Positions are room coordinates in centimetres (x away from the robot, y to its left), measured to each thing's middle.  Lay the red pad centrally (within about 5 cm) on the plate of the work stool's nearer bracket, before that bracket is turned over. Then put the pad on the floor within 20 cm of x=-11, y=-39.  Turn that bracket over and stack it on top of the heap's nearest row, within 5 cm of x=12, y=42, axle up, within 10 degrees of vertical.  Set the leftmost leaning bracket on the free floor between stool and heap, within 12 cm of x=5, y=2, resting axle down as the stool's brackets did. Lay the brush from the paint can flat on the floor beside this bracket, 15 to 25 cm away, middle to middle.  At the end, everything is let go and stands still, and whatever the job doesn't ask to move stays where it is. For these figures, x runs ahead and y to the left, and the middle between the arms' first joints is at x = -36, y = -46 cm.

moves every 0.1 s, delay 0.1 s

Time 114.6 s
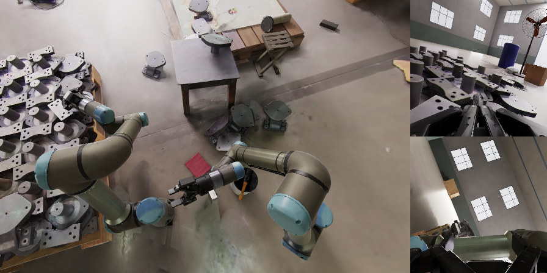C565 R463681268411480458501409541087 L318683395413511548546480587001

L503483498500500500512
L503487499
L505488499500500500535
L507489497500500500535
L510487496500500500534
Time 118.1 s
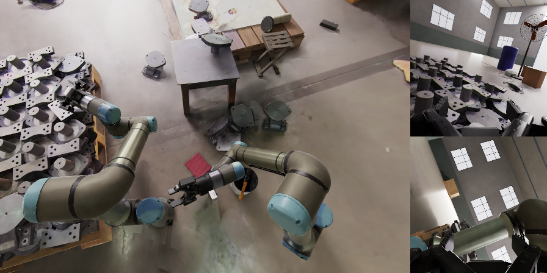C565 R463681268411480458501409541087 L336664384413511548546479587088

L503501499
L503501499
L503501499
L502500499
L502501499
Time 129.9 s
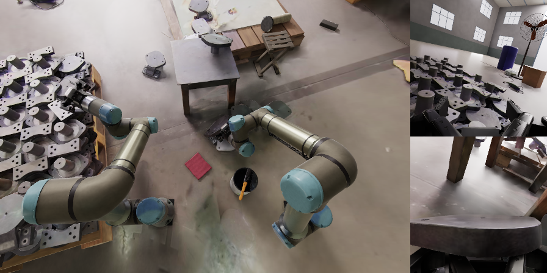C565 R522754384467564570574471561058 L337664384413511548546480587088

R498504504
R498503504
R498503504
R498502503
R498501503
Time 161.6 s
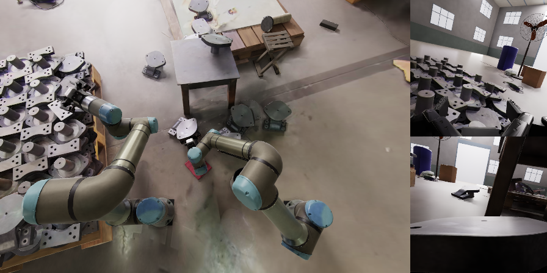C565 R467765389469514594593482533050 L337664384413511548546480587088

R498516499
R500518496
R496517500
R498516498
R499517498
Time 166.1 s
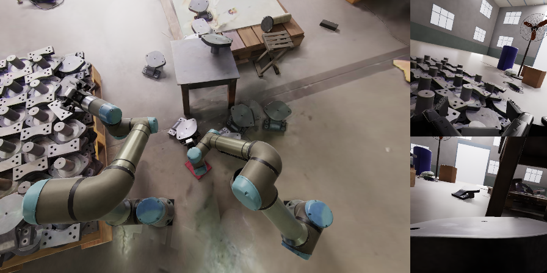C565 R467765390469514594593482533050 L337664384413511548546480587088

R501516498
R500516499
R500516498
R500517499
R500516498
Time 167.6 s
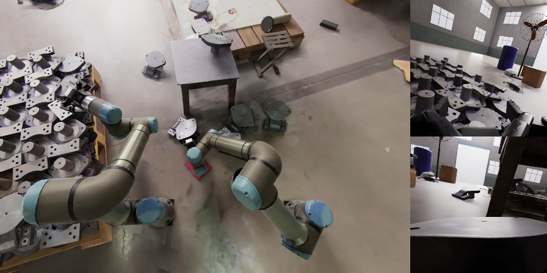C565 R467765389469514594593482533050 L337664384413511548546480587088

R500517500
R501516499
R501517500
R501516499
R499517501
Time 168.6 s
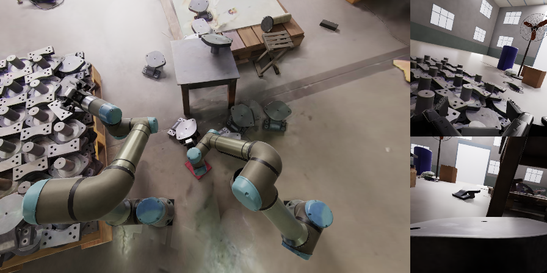C565 R466765389469514594593482533050 L337664384413511548546480587088

R502516499
R502518501
R502516500
R501517501
R501516500
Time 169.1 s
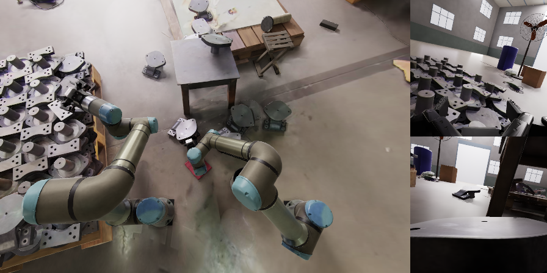C565 R467765389469514594593482533050 L337664384413511548546480587088

R500516502
R501516501
R500516501
R499517502
R499517503
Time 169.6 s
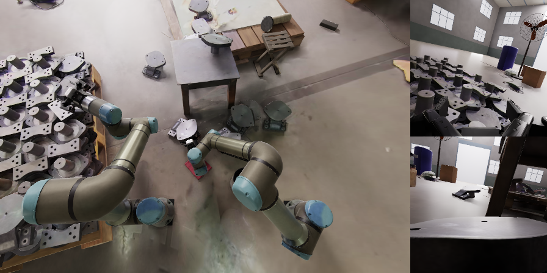C565 R467765389469514594593482533050 L337664384413511548546480587088

R499515502
R500500500500500500490
R500500500
R504504495
R504510495
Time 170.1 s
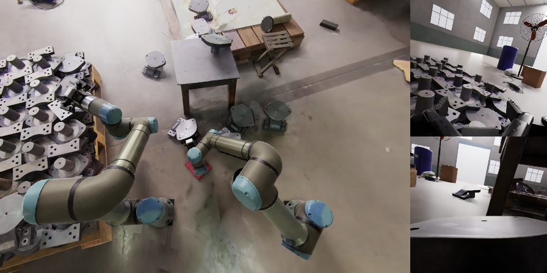C565 R468766388469514594593482533050 L337664384413511548546480587088

R500515499
R500515498
R501515497
R499516499
R500515498
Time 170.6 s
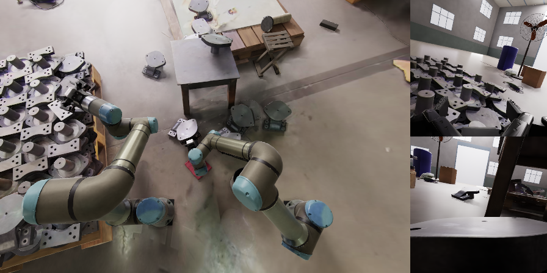C565 R468765388469513594593482533050 L337664384413511548546480587088

R500516499
R500516498
R499515498
R499516499
R500517498
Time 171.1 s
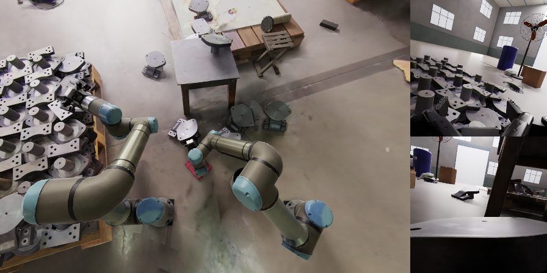C565 R468765388469513594593482533049 L337664384413511548546480587088

R498516500
R499515499
R496517502
R498515499
R501513497
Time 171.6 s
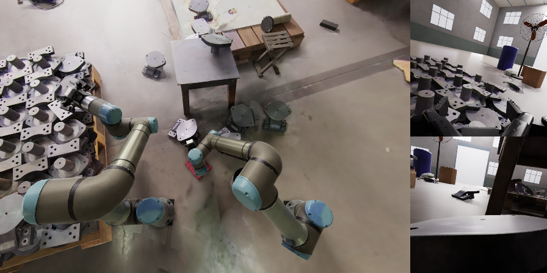C565 R468765388469513594593483533050 L337664384413511548546480587088

R499515499
R501515497
R501515498
R501515497
R501515497
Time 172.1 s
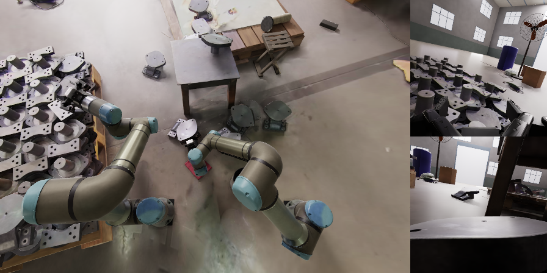C565 R468765389469513594593482533049 L337664384413511548546480587088

R501516497
R500515497
R499516498
R499515497
R501515497
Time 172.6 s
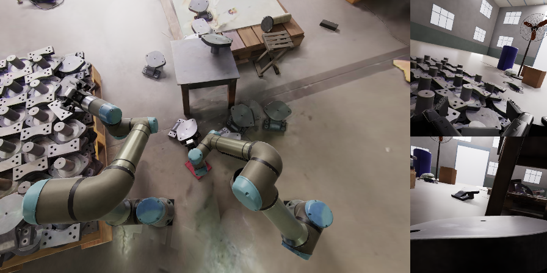C565 R468765388470513594593482532050 L337664384413511548546480587088

R500514498
R501515498
R499515499
R500515499
R501515498
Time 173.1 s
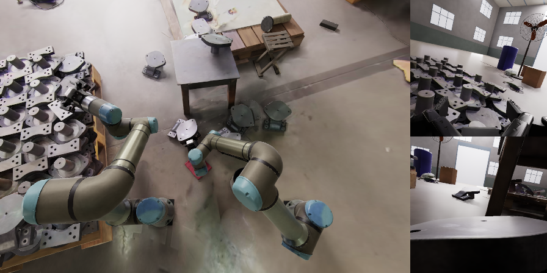C565 R468765388469513594593482533050 L337664384413511548546480587088

R500515499
R500515499
R500515499
R501515499
R500515498
R502513497
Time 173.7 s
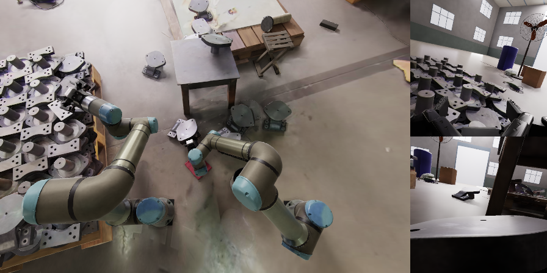C565 R468765388469513594593483533050 L337664384413511548546480587088

R501514499
R502515498
R499515500
R499514500
R499515501
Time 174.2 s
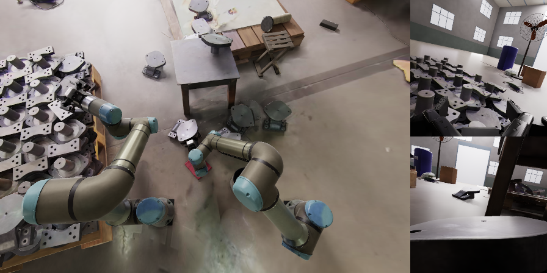C565 R468765388469513594593482533050 L337664384413511548546480587088

R500514500
R502513498
R502515499
R501514499
R502515498
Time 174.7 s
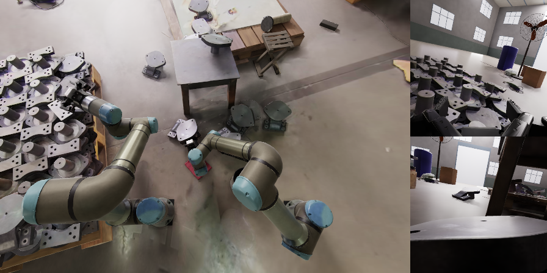C565 R468765388469513594593482533050 L337664384413511548546480587088

R501515499
R501514498
R502515499
R501515499
R501514498
R500516500
R501515499
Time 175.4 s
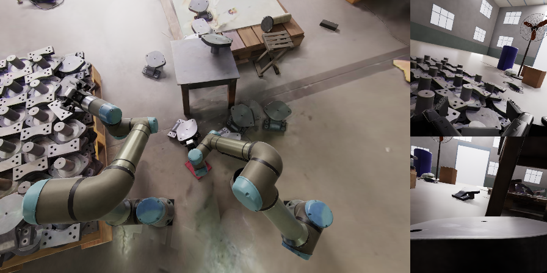C565 R468765388469513594593482533049 L337664384413511548546480587088

R500515500
R501515499
R502516499
R502515499
R502515498
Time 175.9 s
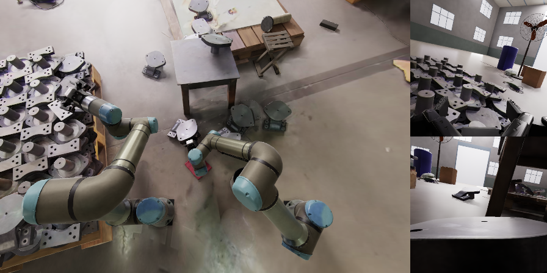C565 R468765388469513594593482533049 L337664384413511548546480587088

R500516500
R501515499
R502514498
R502515500
R502515500
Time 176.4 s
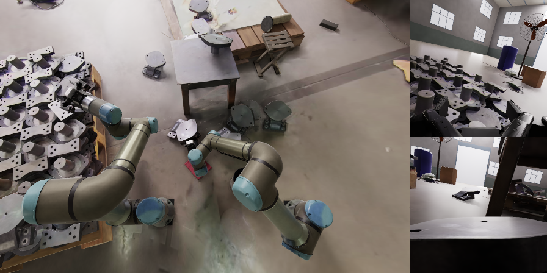C565 R467765388469513594593483533049 L337664384413511548546480587088

R502515500
R502515500
R499515503
R501515500
R502513498
R502515499
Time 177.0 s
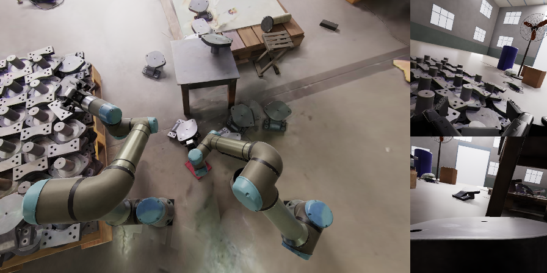C565 R467765388469513594593483533049 L337664384413511548546480587088

R502515499
R500515500
R502515498
R502516498
R501515499
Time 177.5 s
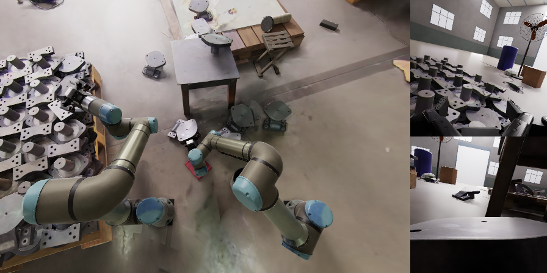C565 R467765388469513594593483533050 L337664384413511548546480587088

R501515499
R502513498
R502515499
R502515498
R502515499
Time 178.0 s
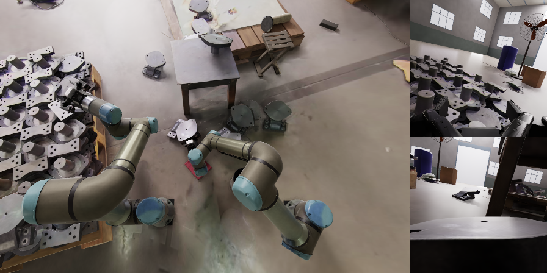C565 R468765388469513594593482533049 L337664384413511548546480587088

R501515499
R501515499
R503515498
R502515499
R502513498
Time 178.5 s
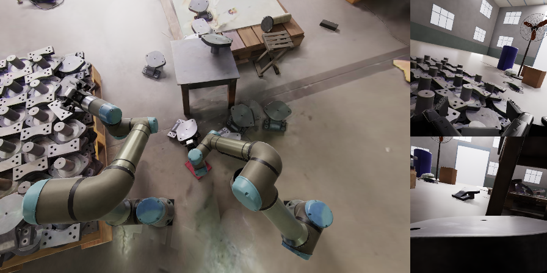C565 R467765388469513594593483533050 L337664384413511548546480587088

R502515499
R502516498
R501515500
R501515499
R501515499
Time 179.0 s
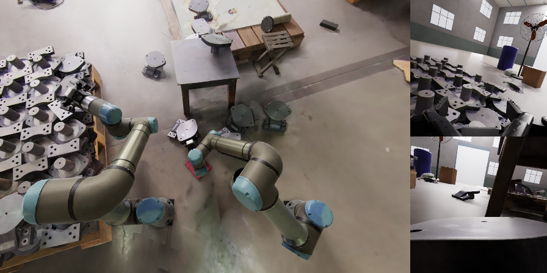C565 R468765388469513594593483533050 L337664384413511548546480587088

R501515499499500498519
R500500500500500500518
R500500500500500500519
R500501499500500500514
R500502499
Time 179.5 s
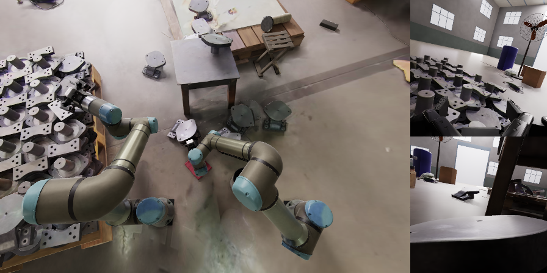C565 R468765388469513594593483532068 L337664384413511548546480587088

R500502499
R500502499
R499503498
R499504497499498500500
R499504496499496499500
R499504495499495499500
R500504495499496499500
R500505496499497499500
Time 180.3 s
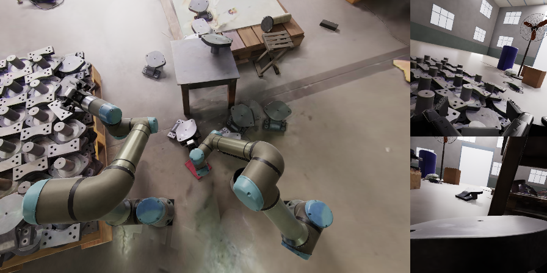C565 R467765387465513593591483537068 L337664384413511548546480587088

R501505496499497499500
R501504497499497499500
R501504496499497499500
R501504496499497499500
R501505496499497499500
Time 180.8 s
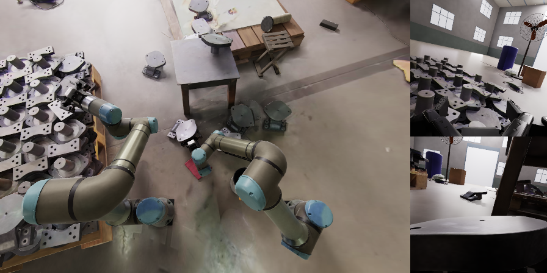C565 R467765386461514591589483541068 L337664384413511548546480587088

R501504496498497499500
R501504497499498499500
R501504497499498499500
R501505497499497499500
R501504497498497499500
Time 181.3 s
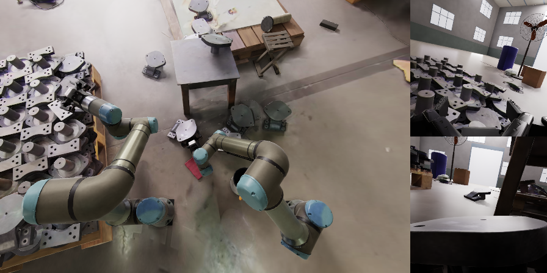C565 R466765385457515589588483545068 L337664384413511548546480587088

R501504496498497498500
R501504496499497499500
R501505496499497499500
R501504498
R501504499
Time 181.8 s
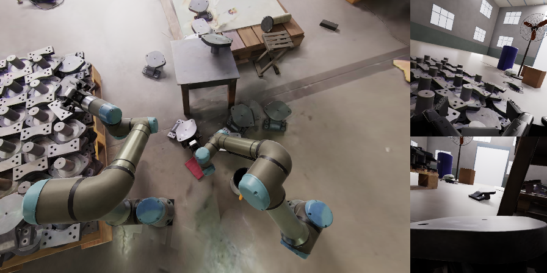C565 R466765384453516587585483549068 L337664384413511548546480587088

R501505499
R501505499
R501504499
R501504499
R501503499
R500502499
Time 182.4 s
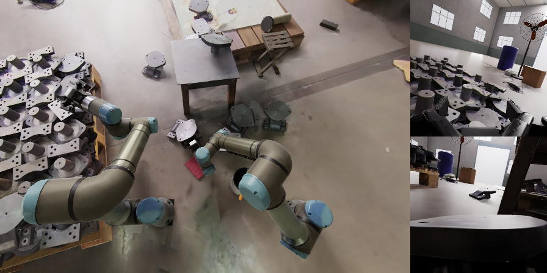C565 R466766383453517587585483549068 L337664384413511548546480587088

hold
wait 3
R500499501501500500491
R501498502501500500491
R501498502501500500486
R501499502500500500494
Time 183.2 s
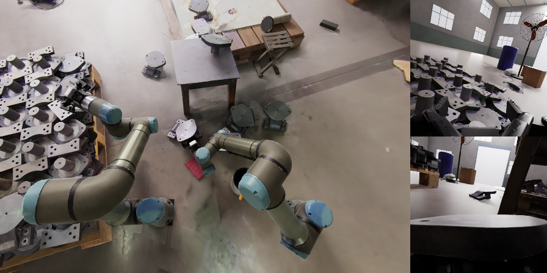C565 R467766384453516587585482549059 L337664384413511548546480587088

R500498501500500500495
R499497501
R499496501
R499495501
R499496501
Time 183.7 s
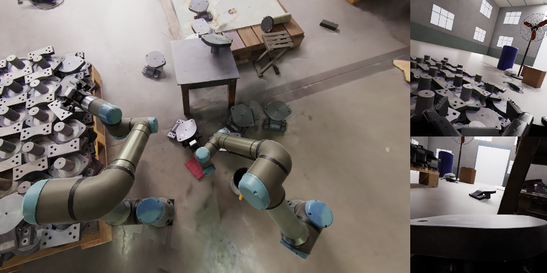C565 R466766384453516587585482549054 L337664384413511548546480587088

R499495501
R499496501
R500496500
R500496500
R500497500
hold
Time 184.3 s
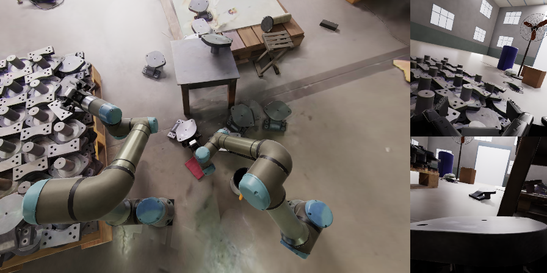C565 R466765384453516587585482549054 L337664384413511548546480587088

hold
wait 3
R500499501500500501460
R500499501500500501460
R499499501500500500460
R499499500501500500460
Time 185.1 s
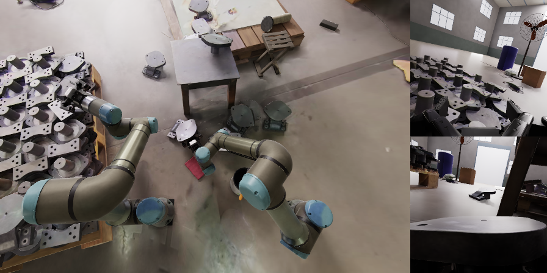C565 R466765384453516587585483549051 L337664384413511548546480587088

R499499500501500500460
R499499501501500500460
R499499501
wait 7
R500499500
R500498500
R500498500
R500497500
R500497500
R500496500
R500496500
R500495500
